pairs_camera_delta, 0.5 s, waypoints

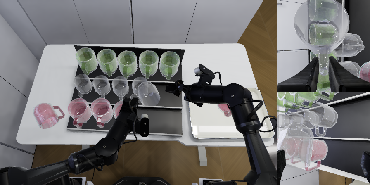R 148 2 702, -59 -2 81, 76 31 56, 99. L -13 39 702, 34 -59 74, -1 78 62, 13. Camera 881, -2 -46 -89

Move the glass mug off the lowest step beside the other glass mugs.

R: position x=+124 y=+29 z=+29 rotation rx=+4.6 ry=+25.0 rz=-0.3 grip=-49 | L: position x=+53 y=-8 z=+34 rotation rx=-19.1 ry=+10.7 rz=-31.1 grip=-13
